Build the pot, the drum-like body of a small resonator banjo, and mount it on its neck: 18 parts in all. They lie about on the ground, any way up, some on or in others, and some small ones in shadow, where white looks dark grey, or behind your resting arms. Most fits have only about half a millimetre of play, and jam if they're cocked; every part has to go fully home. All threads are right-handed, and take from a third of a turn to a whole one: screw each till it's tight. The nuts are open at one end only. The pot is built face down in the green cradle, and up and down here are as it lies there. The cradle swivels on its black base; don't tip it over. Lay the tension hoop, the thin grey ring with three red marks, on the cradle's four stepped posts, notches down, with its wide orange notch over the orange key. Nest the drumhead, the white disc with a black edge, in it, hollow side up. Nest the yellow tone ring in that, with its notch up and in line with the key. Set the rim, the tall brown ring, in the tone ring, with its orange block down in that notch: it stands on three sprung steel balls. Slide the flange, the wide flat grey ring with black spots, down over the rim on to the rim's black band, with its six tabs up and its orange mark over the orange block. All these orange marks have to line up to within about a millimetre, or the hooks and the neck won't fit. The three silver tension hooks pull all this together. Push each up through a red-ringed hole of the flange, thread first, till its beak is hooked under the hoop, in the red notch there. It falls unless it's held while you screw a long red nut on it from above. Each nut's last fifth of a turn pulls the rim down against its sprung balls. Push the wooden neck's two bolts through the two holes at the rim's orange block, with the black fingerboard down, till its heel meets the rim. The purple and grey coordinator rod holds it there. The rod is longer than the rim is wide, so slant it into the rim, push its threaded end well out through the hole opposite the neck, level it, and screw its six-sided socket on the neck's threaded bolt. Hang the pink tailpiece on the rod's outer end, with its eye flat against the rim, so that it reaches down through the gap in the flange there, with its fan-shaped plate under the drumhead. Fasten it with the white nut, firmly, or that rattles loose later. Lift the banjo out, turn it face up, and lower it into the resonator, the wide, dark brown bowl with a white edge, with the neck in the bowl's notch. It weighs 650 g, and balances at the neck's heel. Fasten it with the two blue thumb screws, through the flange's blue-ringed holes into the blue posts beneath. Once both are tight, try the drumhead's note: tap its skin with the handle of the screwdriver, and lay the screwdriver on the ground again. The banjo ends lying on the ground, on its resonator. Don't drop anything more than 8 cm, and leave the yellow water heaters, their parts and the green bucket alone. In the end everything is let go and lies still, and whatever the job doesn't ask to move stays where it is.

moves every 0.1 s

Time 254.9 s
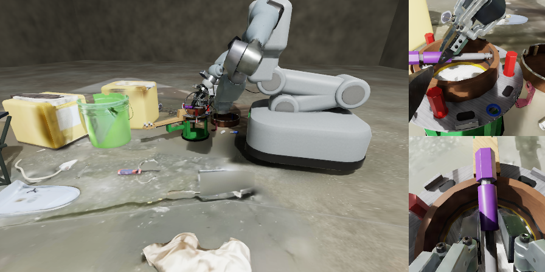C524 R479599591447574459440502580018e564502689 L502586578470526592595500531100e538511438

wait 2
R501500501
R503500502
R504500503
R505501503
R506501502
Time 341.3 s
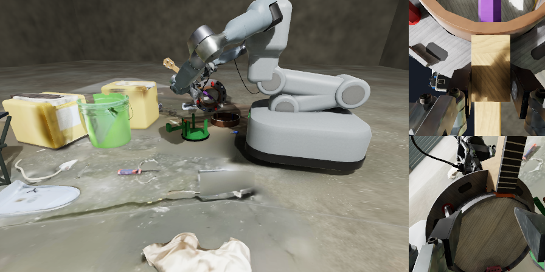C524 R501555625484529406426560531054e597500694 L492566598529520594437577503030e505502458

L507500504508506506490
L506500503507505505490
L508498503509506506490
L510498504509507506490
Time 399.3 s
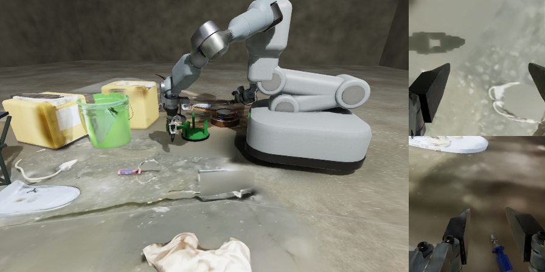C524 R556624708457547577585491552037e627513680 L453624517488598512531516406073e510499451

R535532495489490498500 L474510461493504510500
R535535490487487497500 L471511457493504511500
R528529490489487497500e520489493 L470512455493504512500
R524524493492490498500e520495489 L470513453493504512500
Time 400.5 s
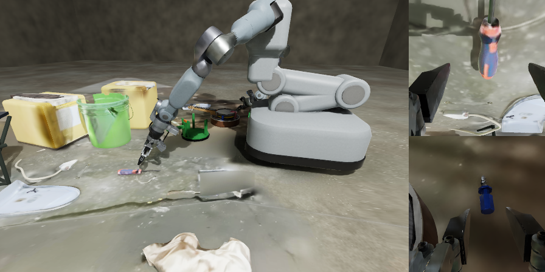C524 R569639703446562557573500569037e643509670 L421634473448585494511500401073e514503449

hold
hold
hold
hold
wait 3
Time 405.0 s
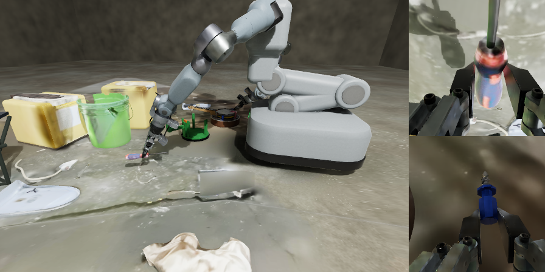C524 R565636711439563548543475587018e645505671 L423631481453588500512506401026e514501449

R512498503517471481490e491480519 L534479549509501492490
R512498505517471482490 L534479546508501493490
R511498506517471483490 L534479547508501493490
R511498503517471484490 L536479547509501492490
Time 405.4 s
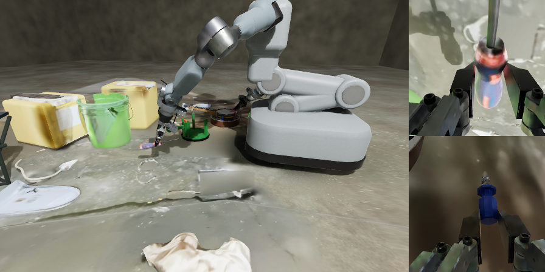C524 R569635712437568538490445583018e639496680 L438622501464593511514517402026e517496444

R510497500518470485490 L535478547509501492490e508498493
R509497496518469486490 L534478545508501493490e508500494
R509497495518469486490 L535480546508500493490
R508497493518469487490 L537480545508500492490
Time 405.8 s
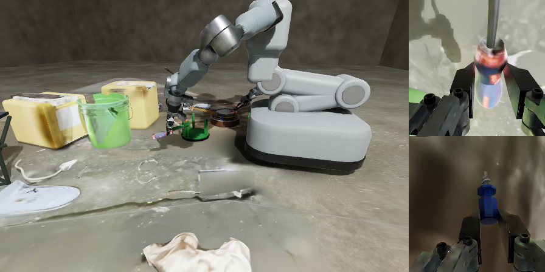C524 R572633711436572528447432551018e633489686 L452614519474594521516526405026e519495442

R506496491518469489490 L536480544509501492490
R505496488518469490490 L535479544509501493490
R504495488518468491490 L535480544508501493490
R501495488518468492490 L536482545508501492490
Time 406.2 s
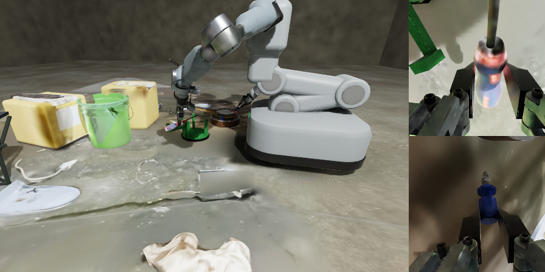C524 R574631707435574518425434502018e627485690 L465606535484593532520535408026e519496442

R501495489518468493490 L536483546508501492490
R500494487518468494490 L537485546508501493490e500513506
R500494488519467495490 L538487547509500492490e500516507
R497494487518467496490 L540490547509500491490
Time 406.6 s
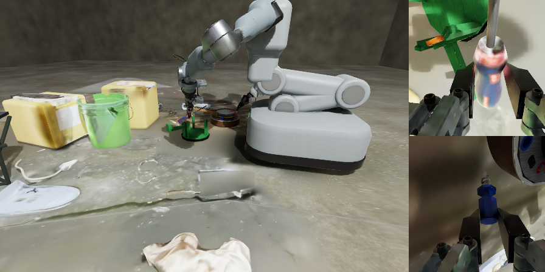C524 R574629701435576507432446450018e621481693 L479601553493590543524543413026e518500444

R496494488518468496490 L539491546508501492490
R492492488519468498490 L539493546508501492490
R490492486519468499490 L540495546509500491490
R489492486518468500490 L540497546509500491490
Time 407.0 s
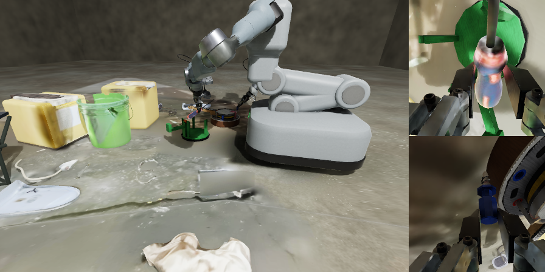C524 R571626696436577497465468412018e616477695 L493598571503585553529550419026e516506450

R488491487518467501490 L540499545509501492490
R488491488518468503490 L540500546509501492490e502528519
R488491488518468504490 L541502545508500491490e504530520
R486493485515473503490 L540502545508500490490
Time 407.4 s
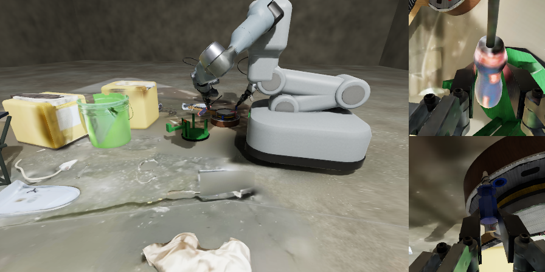C524 R567623690438577487512492401018e613474697 L508598590512577563535556425026e516516457

R482495484512479503490 L538502544508500491490
R481498482506489502490 L537503544508500492490
R482500484502497501490 L540504544508500491490
R488500490 L541504543508500490490
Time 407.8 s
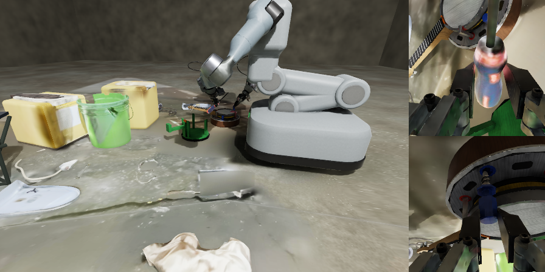C524 R561622684438577484526501403018e612473697 L522598608520567572541561432026e517526467

R494499495 L540504543508500491490
R498500499 L534504537507500492490e514526524
L529504531505500493490e514523521
L515503517503500496490
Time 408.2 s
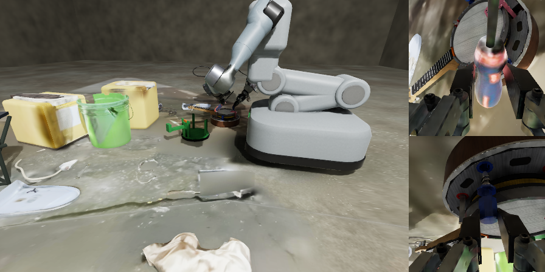C524 R561622683438577484526500403018e612473697 L533599621525559577547562437026e520534475

L506501506
hold
hold
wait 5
R500502500
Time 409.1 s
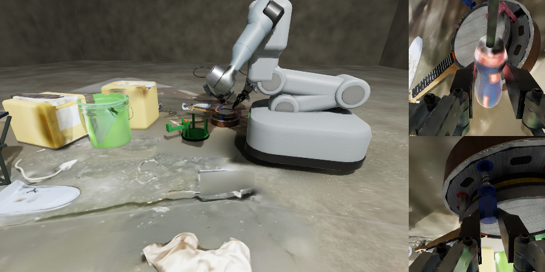C524 R560622683438577484526501403018e612474697 L535599623526558577547562438026e521535476

R500504500
R500506501
R500506501
R500506501
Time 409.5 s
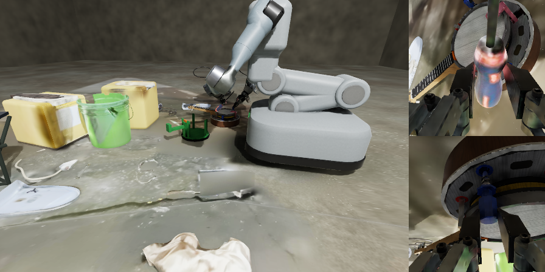C524 R560624683438577484526501403018e614476696 L535599623526558577547562438026e521535476

R500506501
R500503501
hold
hold
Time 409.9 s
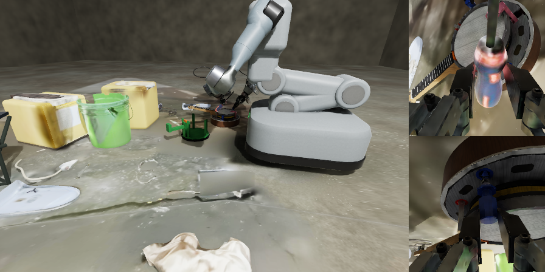C524 R560626683438577484526501403018e615477696 L535599623526558577547562438026e521535476

hold
R501501502
R501501502
R500501502
hold
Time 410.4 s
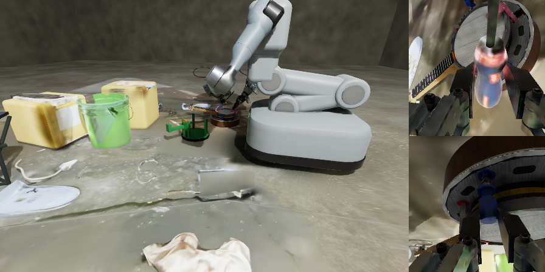C524 R560626683438577484526501403018e616477696 L535599623526558577547562438026e521535476

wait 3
R501501499
R501502499
R501503499
R500503500
R500502500
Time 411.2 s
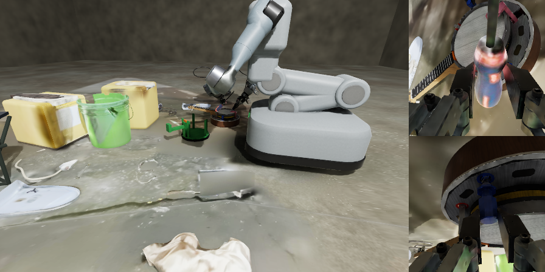C524 R561627683438577484526501403018e616479695 L535599623526558577547562438026e521535476

R500502500
hold
hold
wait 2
R500500500500500500514
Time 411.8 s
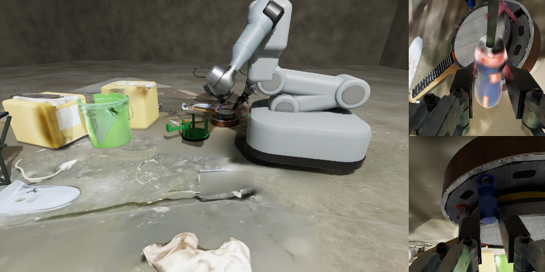C524 R561627683438577484526501403018e617479695 L535599623526558577547562438026e521535476

R500500500500500500509
R500500500500500500507
hold
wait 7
R500500500501500493509
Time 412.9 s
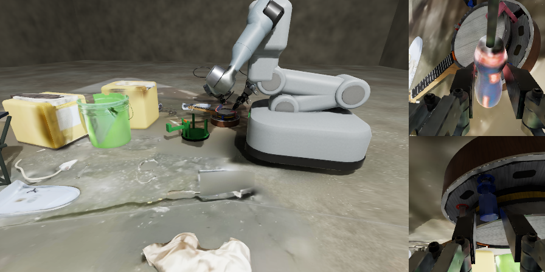C524 R561628683440578484526500403027e616478695 L535599623526558577547562438026e521535476

R500500500503500487509
R495496500504499486508
R496496497503499486500
R496496497503500486500
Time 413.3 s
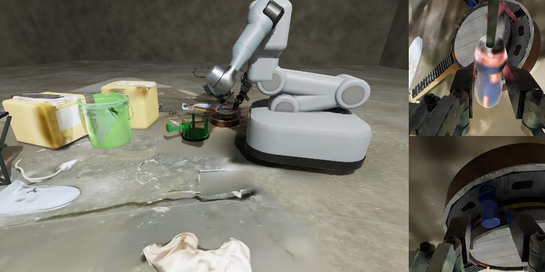C524 R562628684458590489526500404035e610471697 L535599623526558577547562438026e521535476

R495496498504500486500
R494496498504500486500
R494496498504500486500
R494496499503499486500
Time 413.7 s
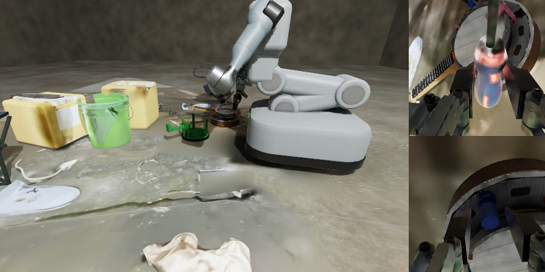C524 R563628684477597494526501404035e608469698 L535599623526558577547562438026e521535476

R493496498503500487500
R493497498504500487500
R493497498503500487500
R492497498503500489500
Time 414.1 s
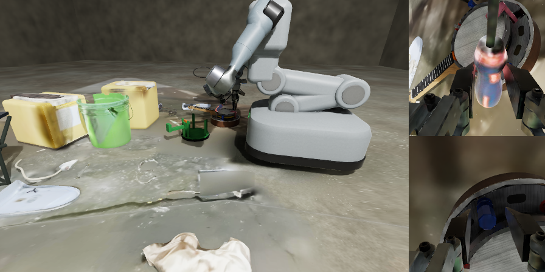C524 R563627683501600500527500404035e613477696 L535599623526558577547562438026e521535476

R491497500503500490500
R493498499501500494500
R494499501
hold
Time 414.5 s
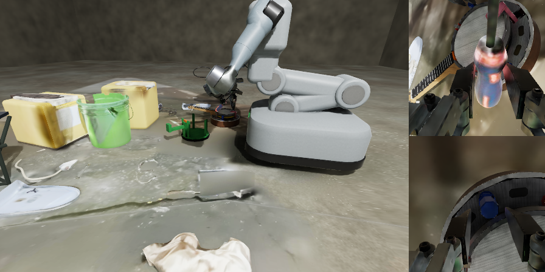C524 R561626683508600502527500404035e612483696 L535599623526558577547562438026e521535476

R502500500
hold
hold
hold
hold
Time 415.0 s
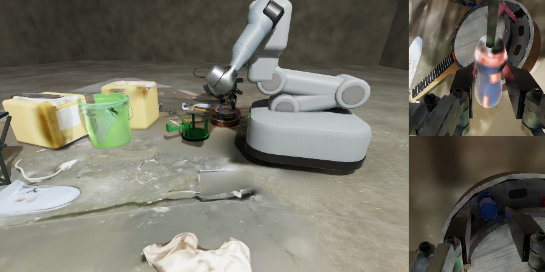C524 R561626683508600502527500404035e612483696 L535599623526558577547562438026e521535476

hold
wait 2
R500502500500500500494
R500504500500500500494
R500504500500500500489
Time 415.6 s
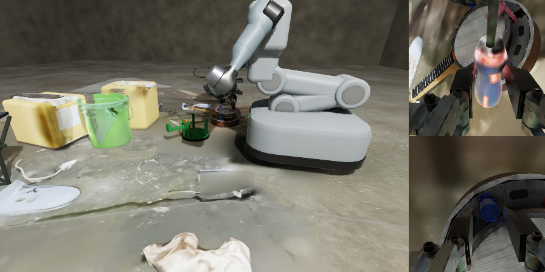C524 R561627683508600502527500404030e612483696 L535599623526558577548562438026e521535476

R501502500500500500489
R500501500500500500489
R500501500500500500489
R500501500500499500489
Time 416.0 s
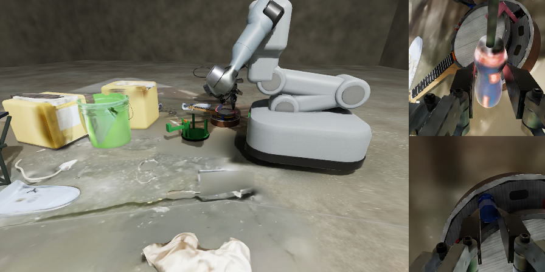C524 R561627683508600502527500404018e612484696 L535599623526558577548562438026e521535476

R500501500500500500491
R500501500500500500494
R500501500500500500494
R500501500500500500504
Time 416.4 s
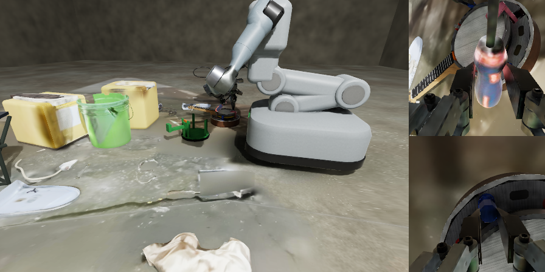C524 R561627683508600502527500404017e612484696 L535599623526558577548562438026e521535476

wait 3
R500501500500509500500
R500501500500519500500
R500500500500524500500
R500501500500525500500
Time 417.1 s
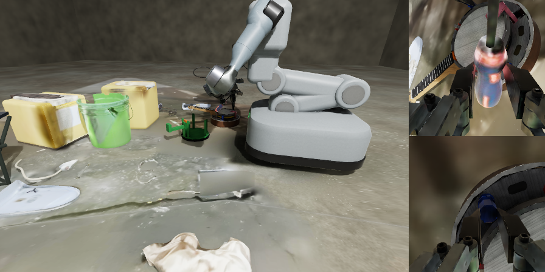C524 R561627683509600500500500400017e612484696 L535599623526558577548562438026e521535476

R500501500500525500500
R500501500500525500500
R500501500500526500500e497496501
R500501500501526500500e497495502
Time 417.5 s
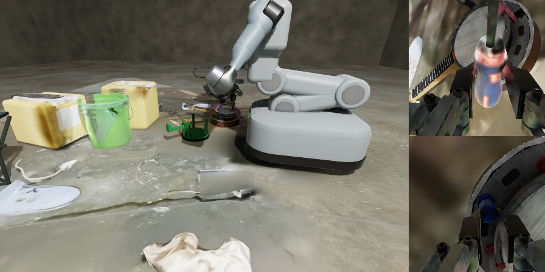C524 R561627683508600497463500407017e613484696 L535599623526558577548562438026e521535476

R500500500501525500500
R500500500500525500500
R500501501500525500500
R500501501500525500500
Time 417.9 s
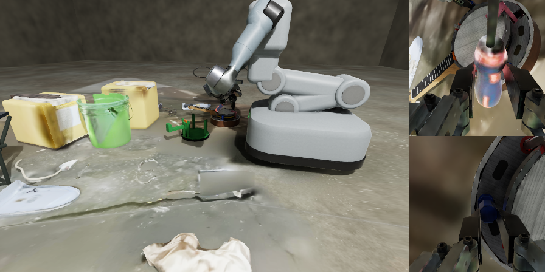C524 R561628683507600494432500427017e612483696 L535599623526558577548562438026e521535476

R500500501500526501500
R500500501500526501500
R500500501500525500500
R500500501500525500500
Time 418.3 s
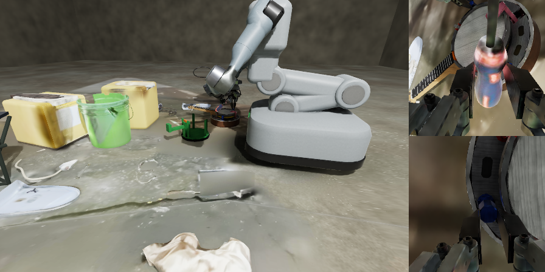C524 R561628683504600492412500453017e612481696 L535599623526558577548562438026e521535476

R500500501500525500500
R500501501500525500500
R500501501501526500500
R500500501501526500500
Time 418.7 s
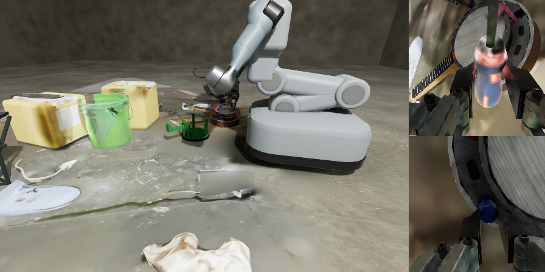C524 R561628683501600491400500494017e612479696 L535599623526558577548562438026e521535476

R500500501500525500500
R500501501500525500500
R500501501500525500500
R500501501501525500500
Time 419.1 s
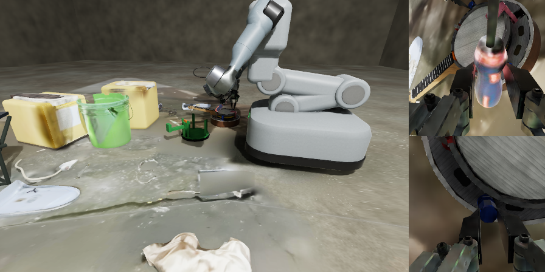C524 R561628683498600491403501526017e612478697 L535599623526558577548562438026e521535476

R500501500501526500500
R501501500500525500500
R501501501500525500500
R501501501501525500500
